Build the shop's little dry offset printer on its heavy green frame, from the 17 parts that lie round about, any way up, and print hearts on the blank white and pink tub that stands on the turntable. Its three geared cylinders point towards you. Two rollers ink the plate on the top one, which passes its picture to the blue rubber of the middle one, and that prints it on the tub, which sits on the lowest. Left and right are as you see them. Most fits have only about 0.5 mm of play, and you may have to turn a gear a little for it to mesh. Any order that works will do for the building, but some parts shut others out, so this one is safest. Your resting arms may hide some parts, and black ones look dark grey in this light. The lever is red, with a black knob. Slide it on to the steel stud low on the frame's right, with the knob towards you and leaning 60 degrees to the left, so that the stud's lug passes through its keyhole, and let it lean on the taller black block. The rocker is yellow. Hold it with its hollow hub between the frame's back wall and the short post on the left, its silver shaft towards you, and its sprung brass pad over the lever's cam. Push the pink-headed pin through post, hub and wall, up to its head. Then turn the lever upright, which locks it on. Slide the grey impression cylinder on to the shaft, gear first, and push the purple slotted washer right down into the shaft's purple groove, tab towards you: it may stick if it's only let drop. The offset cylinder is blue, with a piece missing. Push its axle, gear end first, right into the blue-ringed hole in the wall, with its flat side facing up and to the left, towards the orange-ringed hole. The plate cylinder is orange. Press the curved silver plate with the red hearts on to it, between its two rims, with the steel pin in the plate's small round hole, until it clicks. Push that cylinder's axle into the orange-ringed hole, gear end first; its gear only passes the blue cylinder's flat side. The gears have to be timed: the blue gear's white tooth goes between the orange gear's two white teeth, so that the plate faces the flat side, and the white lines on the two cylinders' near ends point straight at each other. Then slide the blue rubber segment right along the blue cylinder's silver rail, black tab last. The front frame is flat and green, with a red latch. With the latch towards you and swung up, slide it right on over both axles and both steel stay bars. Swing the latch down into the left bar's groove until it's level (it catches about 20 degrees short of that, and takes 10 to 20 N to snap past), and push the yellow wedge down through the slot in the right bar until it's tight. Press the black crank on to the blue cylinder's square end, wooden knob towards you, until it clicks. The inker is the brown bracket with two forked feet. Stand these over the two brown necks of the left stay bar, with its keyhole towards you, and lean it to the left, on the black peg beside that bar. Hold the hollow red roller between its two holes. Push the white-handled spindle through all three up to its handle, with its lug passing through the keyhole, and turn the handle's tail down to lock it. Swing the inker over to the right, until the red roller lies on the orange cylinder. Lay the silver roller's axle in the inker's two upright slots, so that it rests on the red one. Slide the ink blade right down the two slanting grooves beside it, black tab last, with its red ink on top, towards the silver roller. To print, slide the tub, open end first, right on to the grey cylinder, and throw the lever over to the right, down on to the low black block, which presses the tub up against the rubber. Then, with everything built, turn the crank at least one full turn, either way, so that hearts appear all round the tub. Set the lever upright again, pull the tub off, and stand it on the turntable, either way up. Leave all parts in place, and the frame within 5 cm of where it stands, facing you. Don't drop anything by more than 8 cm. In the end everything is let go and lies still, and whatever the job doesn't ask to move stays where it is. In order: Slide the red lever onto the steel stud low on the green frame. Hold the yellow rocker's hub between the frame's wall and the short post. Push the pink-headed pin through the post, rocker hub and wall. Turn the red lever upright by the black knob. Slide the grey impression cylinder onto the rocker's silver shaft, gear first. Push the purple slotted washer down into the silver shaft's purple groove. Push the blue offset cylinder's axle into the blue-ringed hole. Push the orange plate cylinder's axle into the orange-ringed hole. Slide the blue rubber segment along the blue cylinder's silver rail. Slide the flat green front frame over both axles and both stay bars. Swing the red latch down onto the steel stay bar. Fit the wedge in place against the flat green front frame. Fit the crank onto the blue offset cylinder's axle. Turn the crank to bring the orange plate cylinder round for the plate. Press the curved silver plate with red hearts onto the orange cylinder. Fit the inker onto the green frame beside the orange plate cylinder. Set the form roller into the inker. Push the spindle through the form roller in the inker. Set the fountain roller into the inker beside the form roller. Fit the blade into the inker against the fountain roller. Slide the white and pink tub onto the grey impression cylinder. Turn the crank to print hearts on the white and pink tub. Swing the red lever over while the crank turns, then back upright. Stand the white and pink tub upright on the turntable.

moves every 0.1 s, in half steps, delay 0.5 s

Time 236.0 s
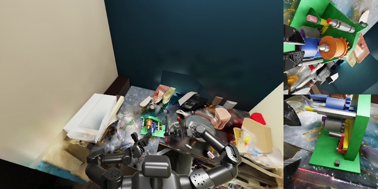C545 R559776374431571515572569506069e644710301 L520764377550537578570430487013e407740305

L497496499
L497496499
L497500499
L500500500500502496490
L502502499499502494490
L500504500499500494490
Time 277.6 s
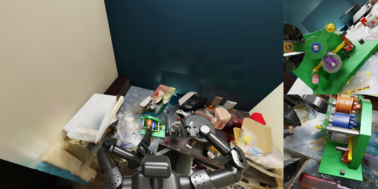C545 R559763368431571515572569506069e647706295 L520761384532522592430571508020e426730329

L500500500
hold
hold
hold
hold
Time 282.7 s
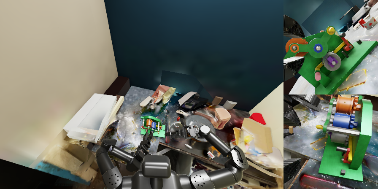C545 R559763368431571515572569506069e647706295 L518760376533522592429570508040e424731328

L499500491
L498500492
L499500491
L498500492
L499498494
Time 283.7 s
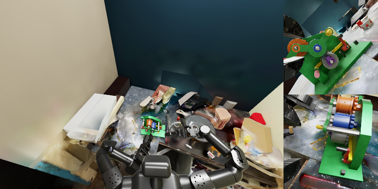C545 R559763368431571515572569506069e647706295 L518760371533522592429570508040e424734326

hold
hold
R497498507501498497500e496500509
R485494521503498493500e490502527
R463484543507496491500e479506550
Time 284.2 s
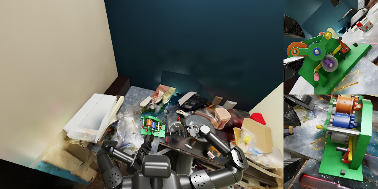C545 R559763368431571515572569506069e646706296 L520758371533522592429570508040e425735326

R441474561510496489500e466506572
R422464568511496487500e454508586
R406454568510494485500e439508597
R391442563511494487500e425506601
R382434552509494488500e413504596
R376430534506494490500e404502590
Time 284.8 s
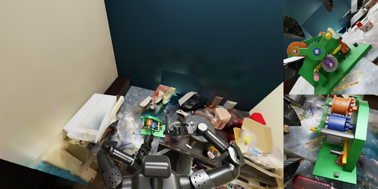C545 R553761376436575517577563510069e641707305 L520758371532522592429570508040e425735326

R378430517504494491500e400502578
R386436500501494490500e402500566
R398442489498494492500e408498553
R417450482497494495500e420498538
R439462483498496497500e441498526
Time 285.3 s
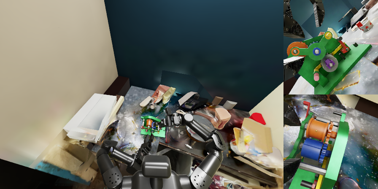C545 R527748390447582520585551517069e624708327 L520758371532522592429570508040e425735326

R463476489e464498514
R484490496e484500505
R496496500
hold
hold
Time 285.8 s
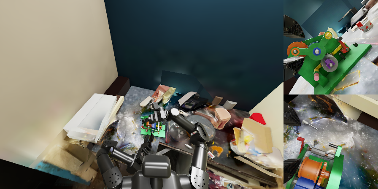C545 R505736388453587517588544520069e604708340 L520758371532522592429570508040e425735326

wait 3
R496510500499498498460
R492518502499498498460
R490522503500500500460
R491520501500500500460e506486499
R495512499500500500468e508478498
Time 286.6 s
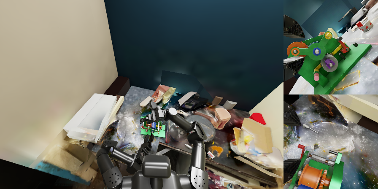C545 R503734387453586516587544520069e600708342 L520758371532522592429570508040e425735326

R501510502501500497481
R499512503
R497516502
R496514500
R496514498
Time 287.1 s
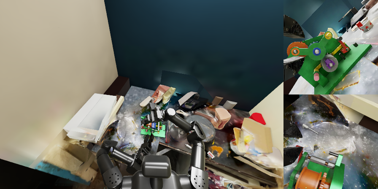C545 R501738388453587516587544521003e600708342 L520758371532522592429570508040e425735326

R497512499
R497512499e504492500
R495512499e504492500
R501510502
R500508500
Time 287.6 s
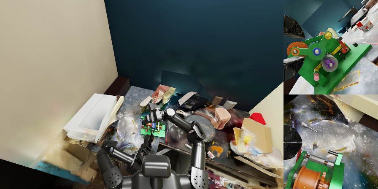C545 R500740388453587516588544521000e600707342 L520758371532522592429570508040e425735326

R498510501
R497512499
R497512499
R497512499
R496512498
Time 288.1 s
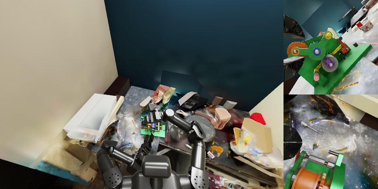C545 R499743388453587516588544521000e600707342 L520758371532522592429570508040e425735326

R497508499
R497504499
hold
hold
hold
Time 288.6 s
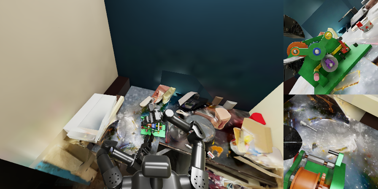C545 R499745389453587516588544520000e600708342 L520758371532522592429570508040e425735326

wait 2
R499508498
R499514498
R499516498
R497512499
R496510500
R493508500
R493508500
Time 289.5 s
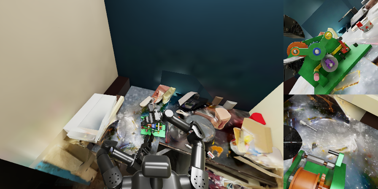C545 R498747388453587516588544521000e599708342 L520758371532522592429570508040e425735326

R494508501
R494508501
R496510500
R496510500
R494510501
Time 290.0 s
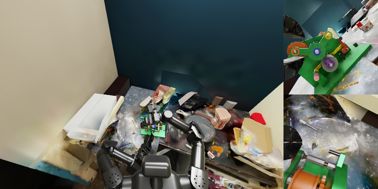C545 R497749388453587516588544521000e599710342 L520758371532522592429570508040e425735326

R494510501
R496510500
R497510499
R496510500
R496510500
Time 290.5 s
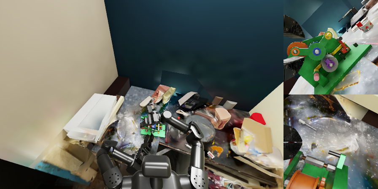C545 R496751389453587516588544521000e598710342 L520758371532522592429570508040e425735326

R497512499
R497512499
R497514499
R499512498
R502508499
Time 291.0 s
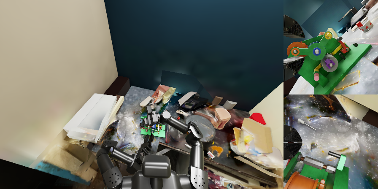C545 R494753389453587516588544521000e597711342 L520758371532522592429570508040e425735326

R500508500
R500508500e499514498
R500508500e499516498
R497508499
R500504500
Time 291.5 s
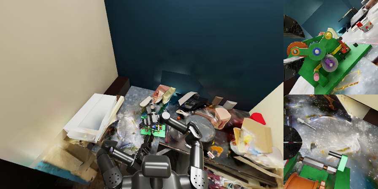C545 R494755389453587516588544521000e596713342 L520758371532522592429570508040e425735326

R500504500
R500506500
R500510500
R500512500
R502512499
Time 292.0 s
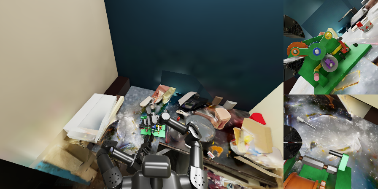C545 R494757389453587516588543521000e596714342 L520758371532522592429570508040e425735326

R502510499
R502510499
R502510499
R502510499
R502510499
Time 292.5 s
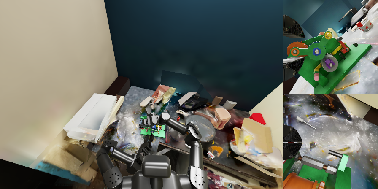C545 R494757389453587516587544521000e596715342 L520758371532522592429570508040e424736325

R502510499
R502510499
R502510499 L490504494e486512485
R502510499 L467516480e458528453
R502510499 L460522475500498500500e454530446
R502510499 L476516484e477518469
R502510499 L495504496
R502510499
R502510499
R502510499
R502510499
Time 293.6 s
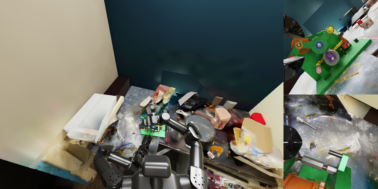C545 R494757389453587516587544521000e596715342 L514761368532522592429570508040e418739319

R502510499
R502510499
R502510499
R502490499
R503468498
R519444477510498501532
R532426460521496504532
R552422446527494502526
R561420442530492503510
R538450463520496502500
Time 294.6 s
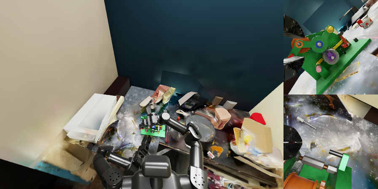C545 R494756388453587515588543521000e599714341 L514761368532522592429570508040e418739318

R513482490507500500500
Re502490499
hold
R504498502
hold
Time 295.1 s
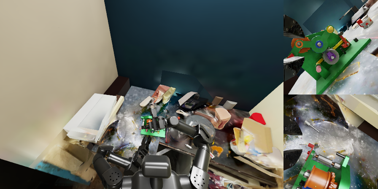C545 R504739378450581530586540532030e611711337 L514761368532522592429570508040e418739318

hold
R508498505e503496498
R524496516505504497500e515492491
R546494531513506495500e529486483
R570492542519508493500e545482471
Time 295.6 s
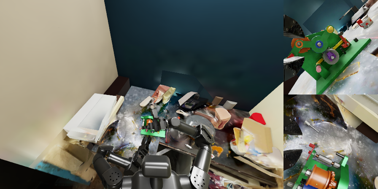C545 R504739377450581530586540533030e614709335 L514761368532522592429570508040e418739318

R594490551524512490500e558476461
R615484557530514487500e565472449
R634478557533516485500e571472436
R653472553534518482500e575472423
R666468543533518481500e574472409
R678462533533520478500e571476397
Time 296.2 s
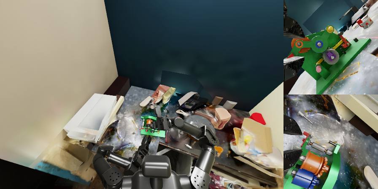C545 R518738386457579543589532532030e622706329 L514761368532522592429570508040e418739318

R688460518532522476500e566484384
R691462500531522477500e559492372
R692464483528522476500e548500362
R688468464525524476500e534510358
R679472449523526477500e521522359
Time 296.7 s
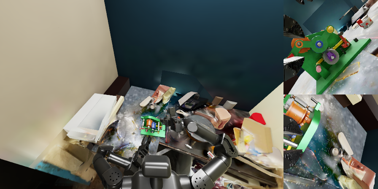C545 R558730400478567571597507523030e639700308 L514761368532522592429570508040e418739318

R666480435520524479500e507532360
R653488425514524480500e492540365
R640496419513524483500e481546374
R620502417512524486500e470554383
R604512412507524489500e462556397
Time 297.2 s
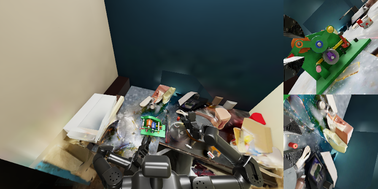C545 R607722395508548587598482501030e650701275 L514761368532522592429570508040e418739318

R585516419507520491500e456556410
R571516425506518494500e453554421
R554520430502516496500e453550437
R542518442503514498500e457544451
R531516454503512498500e463536462
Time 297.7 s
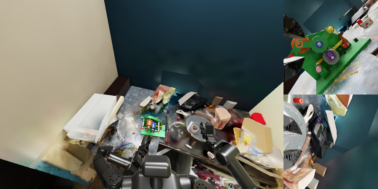C545 R642721375533535587592467478030e645712245 L514761368532522592429570508040e418739318

R520514467502508499500e473526474
R508508481e485516486
R502502492e494506494
hold
hold
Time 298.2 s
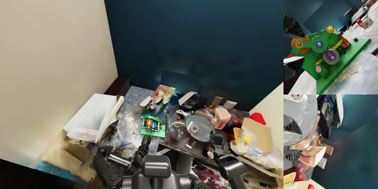C545 R657726359547531583586464464030e635723229 L514761368532522592429570508040e418739318

hold
hold
R509508499501504502500
R518516499501506502500
R521522497502504503500
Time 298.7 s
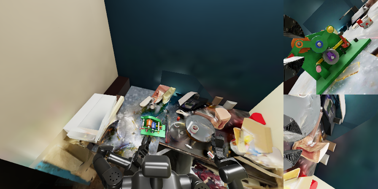C545 R658727356548531582586465463030e632727226 L514761368532522592429570508040e418739318

R521522497502504503500
R521524497502506503500
R520524498502506503500
R521524497503504505500
R521524497503504505500
R520526495502506503500
R517526497502504503500
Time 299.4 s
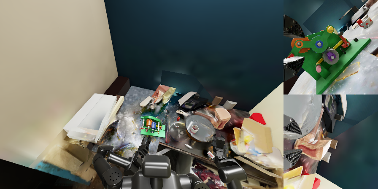C545 R662731356551530581585466459030e630729224 L514761368532522592429570508040e418739318

R517528497502504503500
R517528497502504503500
R515528498502504503500
R517528497502504503500
R516528495503504505500
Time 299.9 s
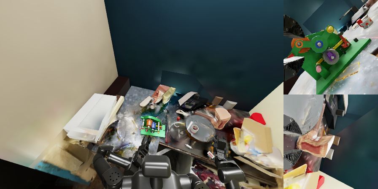C545 R667736355553529580584470455030e628731223 L514761368532522592429570508040e418739318

R516526495503504505500
R514528496502504503500
R514530496502504503500
R512532497502504503500
R512530497502504503500
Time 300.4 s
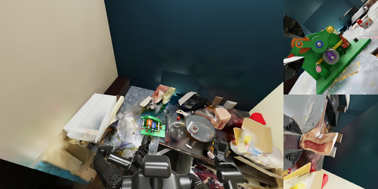C545 R671743354555528579583473452030e625734222 L514761368532522592429570508040e418739318

R510530497501504506500
R511530496500504504500
R512530497502504503500
R511530496
R508532498502502503500
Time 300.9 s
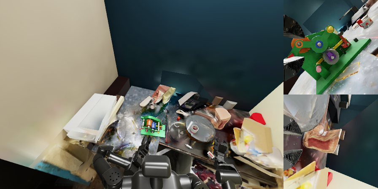C545 R675749354557528577582476448030e623736221 L514761368532522592429570508040e418739318

R508532498502504503500
R505534497503504505500
R505532497
R506532499502502503500
R506532499502502503500
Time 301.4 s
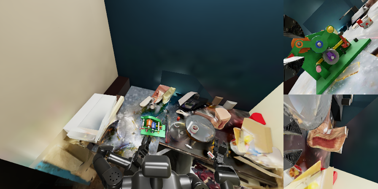C545 R677756353558528576581479446030e621739221 L514761368532522592429570508040e418739318

R505532497502504503500
R503532498500504504500
R503532501503502505500
R503530501
R500534500500502504500
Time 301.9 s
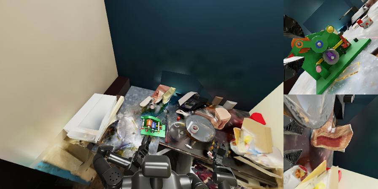C545 R679763353559528576581482444030e619742221 L514761368532522592429570508040e418739318

R499532503500502504500
R500532504502502503500
R499534503502502503500
R499532503502502503500
R499530503502502503500
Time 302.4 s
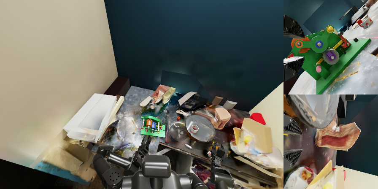C545 R679771353559529575580486442030e617745222 L514761368532522592429570508040e418739318

R498520501
R498518501
R498518504501500502500
R496524505502502503500
R499520505
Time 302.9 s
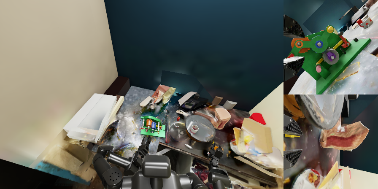C545 R679778353560528575580489441030e615748224 L514761368532522592429570508040e418739318

R498518504
R499516503501500502500
R499516503
R499514503
R499512503501502502500
